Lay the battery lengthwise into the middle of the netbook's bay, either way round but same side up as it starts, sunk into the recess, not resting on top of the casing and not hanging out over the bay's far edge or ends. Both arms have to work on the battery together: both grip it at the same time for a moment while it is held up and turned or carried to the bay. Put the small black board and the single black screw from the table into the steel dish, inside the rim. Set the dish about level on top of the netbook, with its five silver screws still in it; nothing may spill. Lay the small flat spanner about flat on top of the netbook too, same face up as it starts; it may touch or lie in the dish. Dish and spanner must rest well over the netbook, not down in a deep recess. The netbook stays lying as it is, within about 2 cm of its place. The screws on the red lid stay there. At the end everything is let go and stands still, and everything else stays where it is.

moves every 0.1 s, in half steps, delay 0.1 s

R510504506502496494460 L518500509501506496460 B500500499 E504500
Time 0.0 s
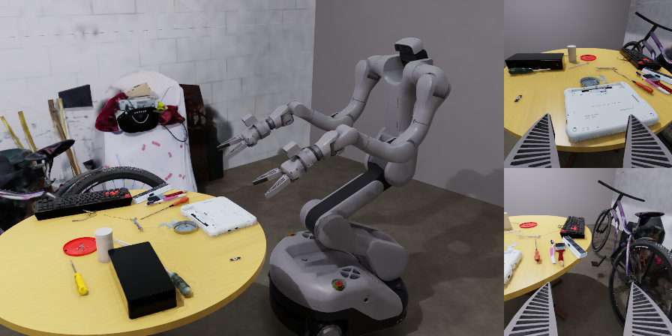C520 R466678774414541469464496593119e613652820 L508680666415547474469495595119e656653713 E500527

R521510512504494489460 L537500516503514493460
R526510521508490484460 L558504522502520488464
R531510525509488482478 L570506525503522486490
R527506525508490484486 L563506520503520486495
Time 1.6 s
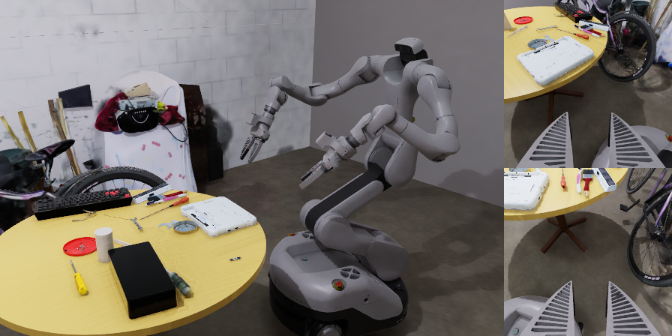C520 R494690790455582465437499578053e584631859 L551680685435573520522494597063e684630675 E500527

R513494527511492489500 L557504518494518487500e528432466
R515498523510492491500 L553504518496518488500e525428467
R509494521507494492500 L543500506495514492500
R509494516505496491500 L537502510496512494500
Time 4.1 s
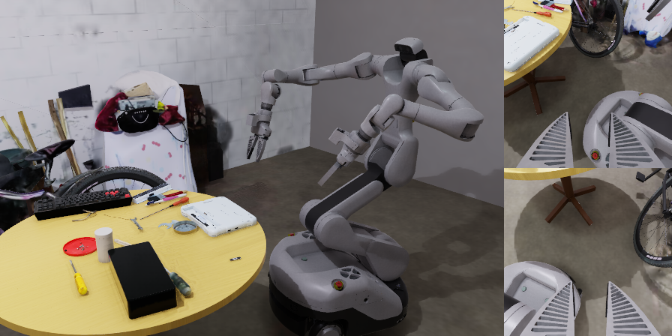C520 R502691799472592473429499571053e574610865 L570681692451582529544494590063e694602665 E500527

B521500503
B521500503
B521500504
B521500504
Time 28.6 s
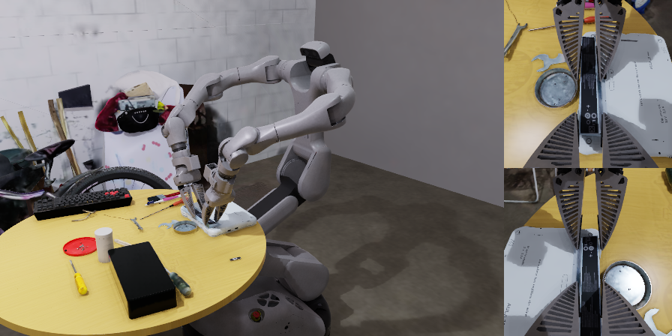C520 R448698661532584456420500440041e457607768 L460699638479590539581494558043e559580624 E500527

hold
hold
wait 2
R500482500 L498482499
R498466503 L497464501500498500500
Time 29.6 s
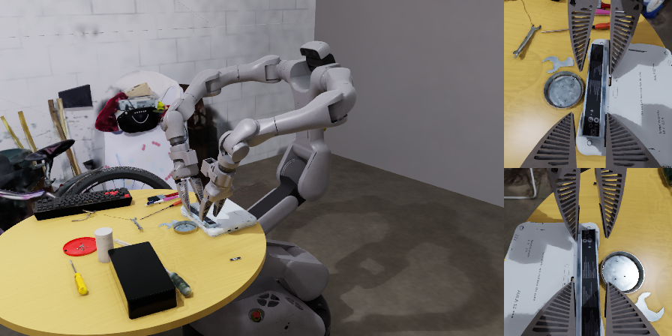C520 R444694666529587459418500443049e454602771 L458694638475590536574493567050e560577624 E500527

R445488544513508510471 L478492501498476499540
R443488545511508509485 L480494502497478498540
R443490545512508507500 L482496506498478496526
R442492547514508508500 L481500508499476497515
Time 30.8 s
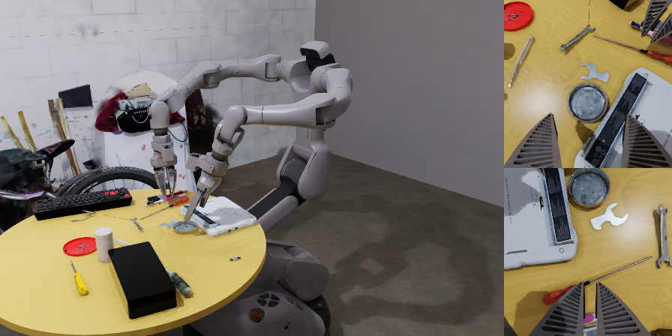C520 R413693695509598483410501457018e453594771 L448691638465592517531494595111e554580626 E500527

R457512532510508506500 L478506505500468496500
R465530528509506505500 L475508506500466493500
R475544522508504502500 L476512509500466493500
R488544512 L473516510500464496500
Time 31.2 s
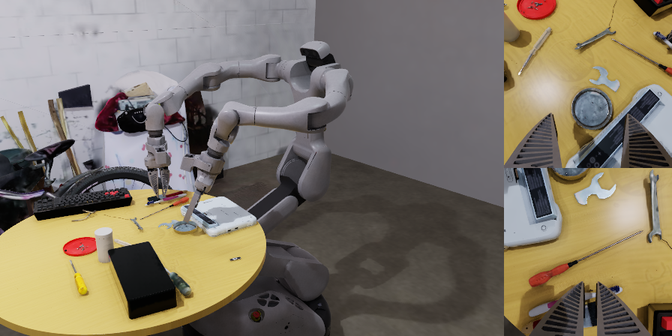C520 R405696702504599489408500462018e454596768 L445692639465593509508494599111e548584629 E500527

R499536502 L472520509500464496500e459504522
R503520499 L475526506501474498500e464500521
R501508498 L471516499499482502500
L479516499499486502500
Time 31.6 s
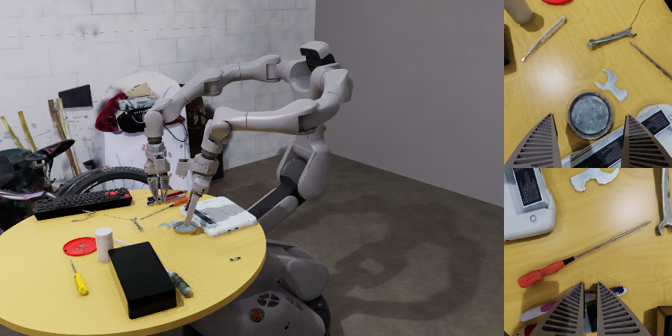C520 R404702703504599491407501462018e456600765 L442697641467594502487494599111e541586632 E500527

L486520503502490501500
Re497488501 L492516502503494499500
Re496486500 L495514501
R494488491 L495514504
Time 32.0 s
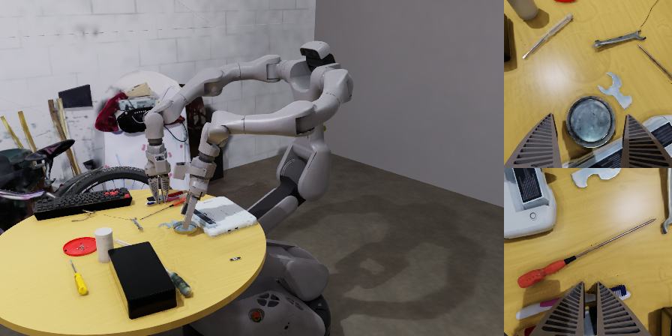C520 R405703703505599491407501462018e456600765 L440700641467594500482493598111e539588634 E500527

R498494496 L496514502
L497514498
L495512497
L497508498
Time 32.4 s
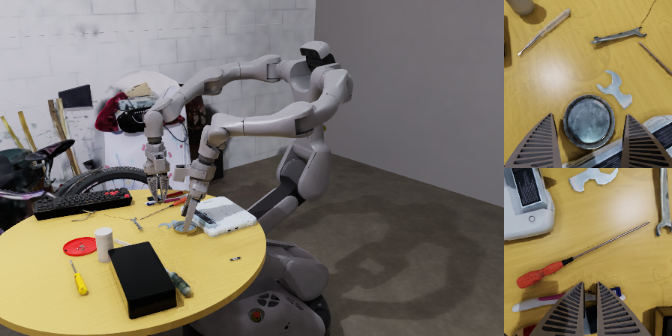C520 R404702703504599491407500462018e456599765 L440702642467594501481493598111e539589634 E500527

L497502498
L495500497
L495500497
L495500497
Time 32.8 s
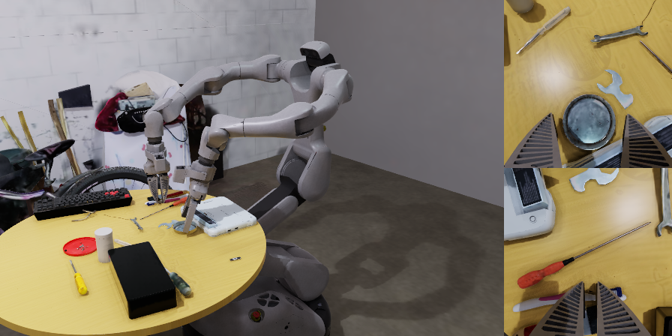C520 R404702703504599491407500462018e456599765 L440703642467594501481493598111e538590635 E500527

hold
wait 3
L500504500
L500508500499498502500
L500514500
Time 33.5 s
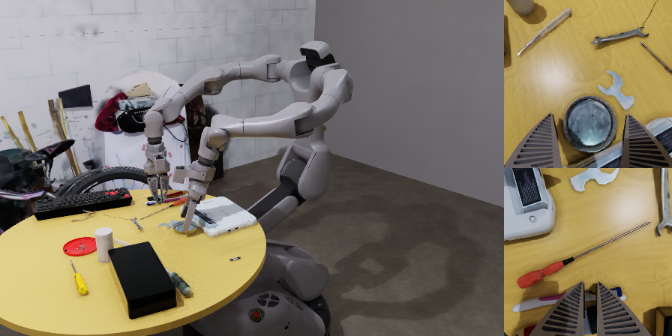C520 R404702703504599491407500462018e456599765 L440703641466594500481493598111e538590635 E500527

L502520501
L501518503
L501514503498500499500
L502508501498500499495
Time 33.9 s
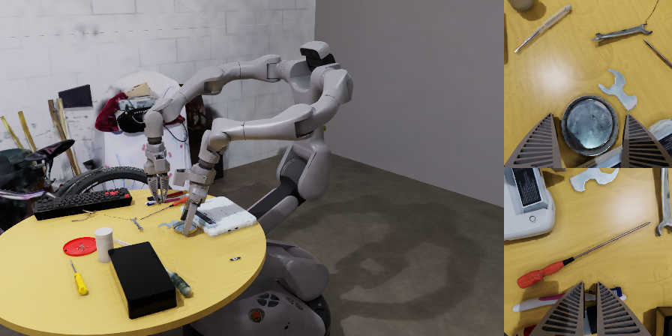C520 R404702703504599491407500462018e456599765 L440706641466594499480494598111e538591635 E500527

L502504501498500499495
L501502498500500500494
L500502500500500500494
L501502498500500500494
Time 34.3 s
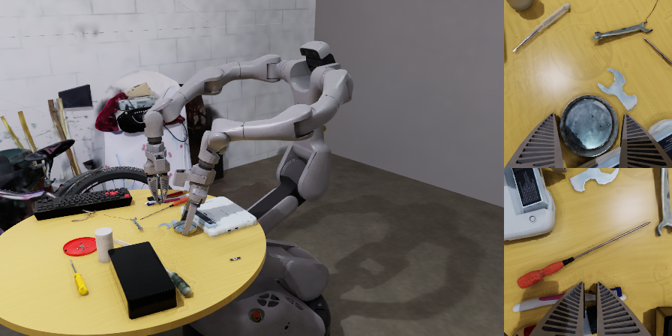C520 R404702703504599491407500462018e456599765 L440707642466594499481494598102e538592635 E500527

L501500498500500500494
L501500498500500500494
L500500500500500500494
L500500500500500500494
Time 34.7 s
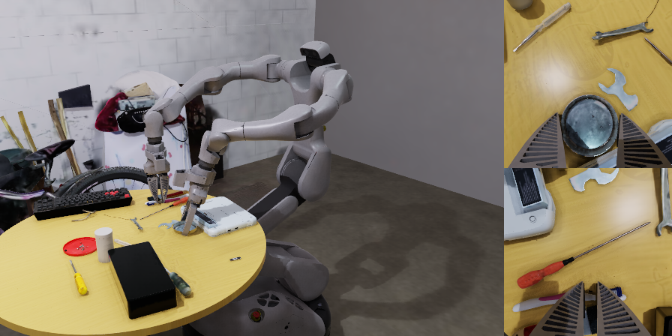C520 R404702703504599491407500462018e456599765 L440707641466594499480494598093e538592635 E500527

L500500500500500500495
L500500500500500500495
L500494500500500500507
L500488500
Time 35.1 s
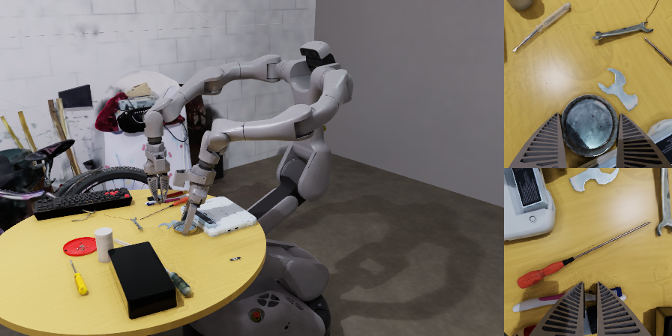C520 R404702703504599491407500462018e456599765 L440707641466594499481494598092e538592635 E500527

L502476501
L500464504
L498472503
L498486503
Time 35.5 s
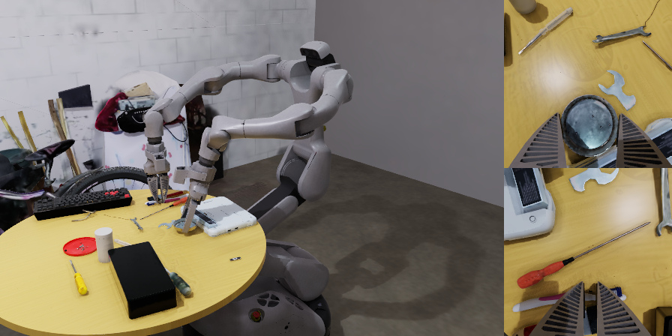C520 R404702703504599491407500462018e456599765 L440703641466594498480495598092e539590635 E500527

L500494504
L500494504
L500494504
L501494503
L499496502
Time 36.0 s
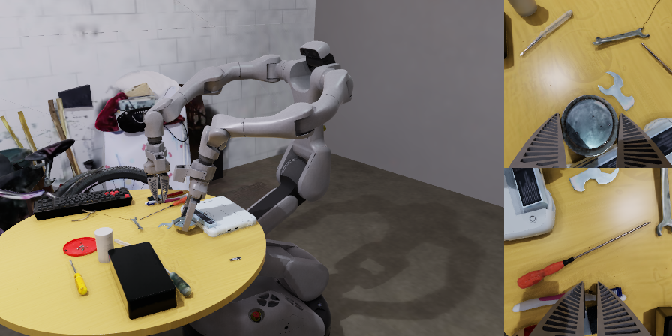C520 R404702703504599491407500462018e456599765 L440702641466594499480494598092e539590634 E500527

hold
hold
L501482503
L503462502
L524444510500504500500
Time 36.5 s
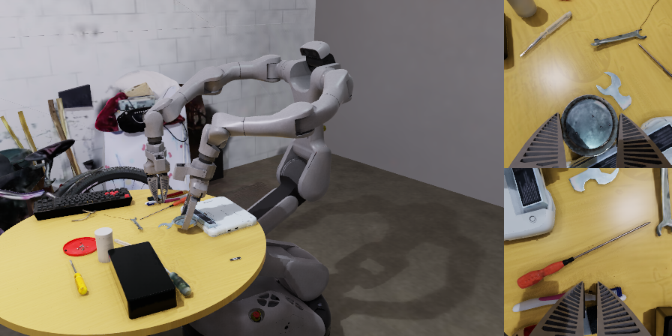C520 R404702703504599491407500462018e456599765 L440700642466594499480494598092e540589634 E500527

L545434518500506500500
L560452524498508499500
L564474522498508499500e552470473
L565486528500508500500e550468474
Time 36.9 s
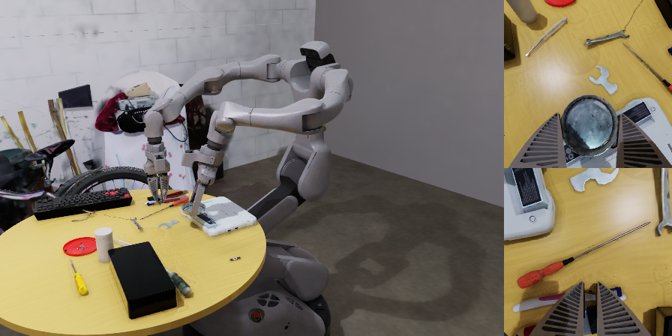C520 R404702703504599491407500462018e456599765 L450690647468595501485494599092e547585629 E500527

L532482510
L535492512501504503500
L552502522500506500500
L567506529500508500500e546482486
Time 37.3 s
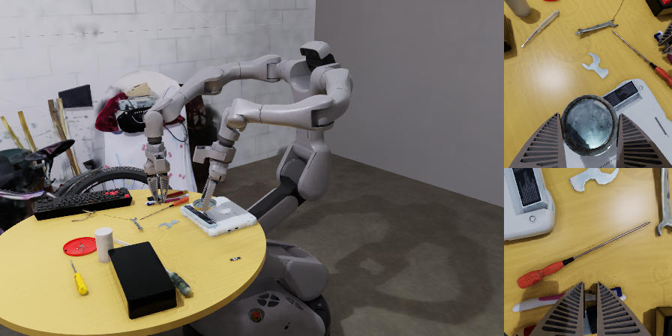C520 R404702703504599491407500462018e456599765 L459688651467594503490494599092e554581626 E500527

L542506519e527476490
L531500511501504503500
L537508516499506502500
L544518520
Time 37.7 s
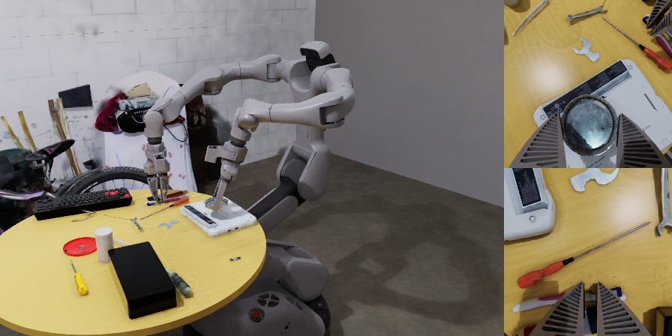C520 R404702703504599491407500462018e456599765 L469689656467594505495493600092e561579624 E500527

L532526512500502500500
L522530506499502502500e511498497
L517530506e505496499
L502512501
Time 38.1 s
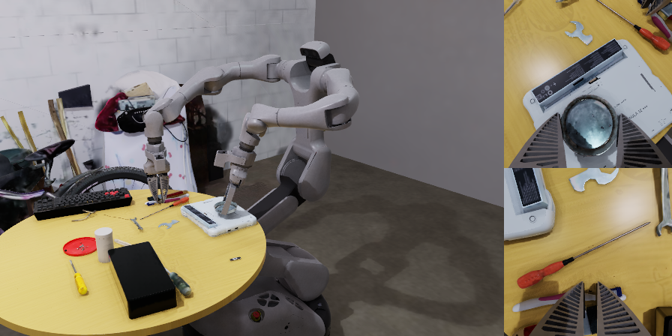C520 R404702703504599491407500462018e456599765 L476695659468595506498493600092e565580623 E500527

L502510501499502502500
L503516502
L503518499
L503520499
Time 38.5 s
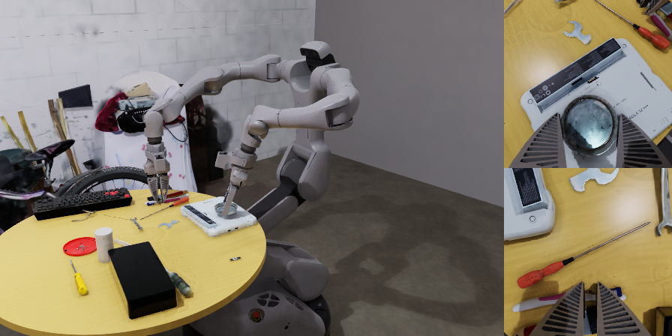C520 R404702703504599491407500462018e456599765 L476696660467594505499494600092e565580623 E500527

L501518498e493496500
L501518498e492492502
L490502494
L490498494
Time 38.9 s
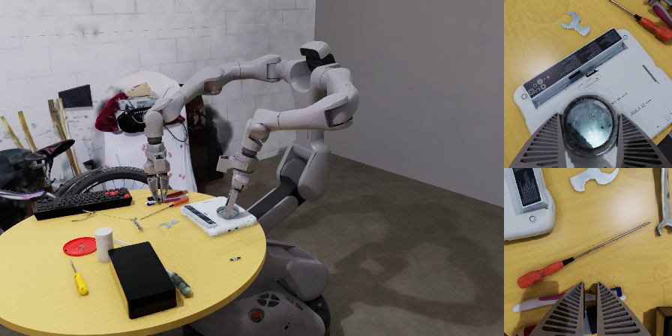C520 R404702703504599491407500462018e456599765 L477700660468595506499493600092e564580623 E500527

L493500496
L495500497
L495500497
L495502497
L495502497
L498500499
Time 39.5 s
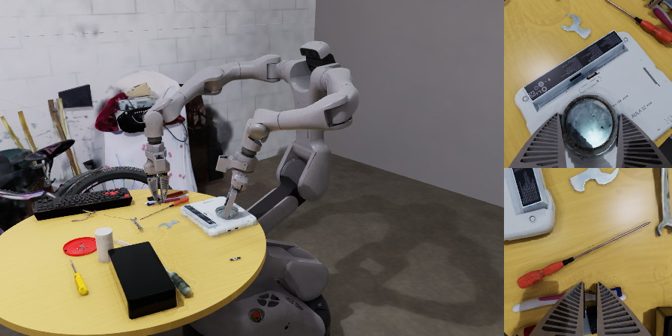C520 R404702703504599491407500462018e456599765 L477700660468594505499494600092e564579623 E500527

hold
hold
L500500500500500500514
L500500500500500500514
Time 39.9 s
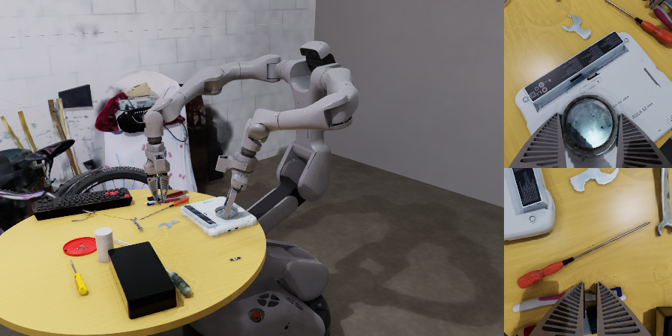C520 R404702703504599491407500462018e456599765 L476700660467594505499494600092e564579623 E500527

L500500500500500500510
hold
hold
hold
